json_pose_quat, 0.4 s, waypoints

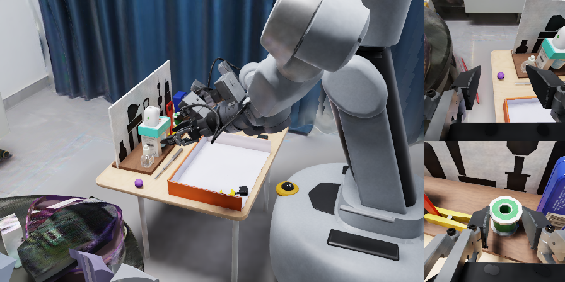R 552 -120 44, 82 26 -51, 29 -96 -3, 38. L 386 271 212, 86 -12 -49, -8 -99 9, 57. Camera -54 1102 756, 32 -80 -51, -93 -36 -1
{"right": {"position": [0.552, -0.120, 0.044], "rotation": [0.085, -0.860, -0.117, -0.489], "gripper": 0.038}, "left": {"position": [0.386, 0.271, 0.212], "rotation": [0.061, 0.863, -0.013, 0.501], "gripper": 0.057}}

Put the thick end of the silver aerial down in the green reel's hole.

{"right": {"position": [0.551, -0.123, 0.043], "rotation": [0.081, -0.862, -0.120, -0.486], "gripper": 0.053}, "left": {"rotation": [0.060, 0.863, -0.013, 0.502]}}
